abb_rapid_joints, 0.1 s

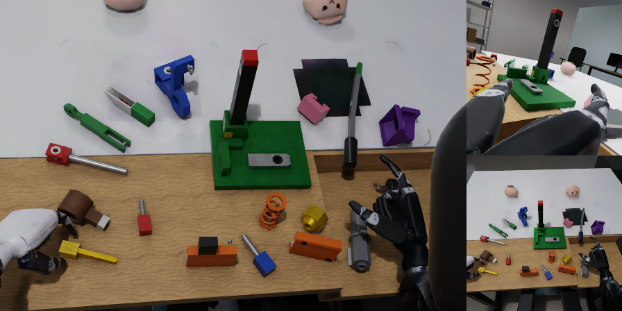R joints -2 -2 -4 9 8 -20 10, 429 -175 82, 54 82 19, 77 -57 26, 87, tips -2 76 172, -6 180 180, -16 93 120, -33 96 122, -55 97 120. L joints -38 80 -80 -11 -10 2 14, 354 322 23, -10 -41 -91, 97 -25 0, 41, tips -1 107 159, -1 170 167, 8 104 106, 27 105 107, 46 109 110. Camera 3 195 849, 53 -16 -83, -9 -99 13
T_ROB_R: MoveAbsJ [-2.0,-2.2,-4.5,9.0,8.1,-20.1,9.6], vmax, fine, tool0;
T_ROB_R: g_MoveTo 87.0;
T_ROB_R: Set_thumb [-2.5,75.9,172.2];
T_ROB_R: Set_index [-6.2,179.6,180.4];
T_ROB_R: Set_middle [-15.5,93.1,120.0];
T_ROB_R: Set_ring [-33.3,95.6,122.2];
T_ROB_R: Set_little [-54.8,96.7,119.6];
T_ROB_L: MoveAbsJ [-38.0,79.6,-79.7,-11.5,-10.3,2.3,14.2], vmax, fine, tool0;
T_ROB_L: g_MoveTo 41.5;
T_ROB_L: Set_thumb [-0.9,106.5,159.4];
T_ROB_L: Set_index [-0.8,170.4,167.4];
T_ROB_L: Set_middle [8.4,103.7,106.2];
T_ROB_L: Set_ring [27.1,104.8,106.9];
T_ROB_L: Set_little [45.7,109.1,109.5];

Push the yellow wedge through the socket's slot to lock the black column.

T_ROB_R: Set_thumb [-2.5,75.8,172.2];
T_ROB_L: MoveAbsJ [-38.0,78.9,-79.8,-11.0,-10.4,2.1,14.1], vmax, fine, tool0;
T_ROB_L: g_MoveTo 47.1;
T_ROB_L: Set_thumb [-0.9,107.3,159.2];
T_ROB_L: Set_index [-0.8,170.1,167.4];
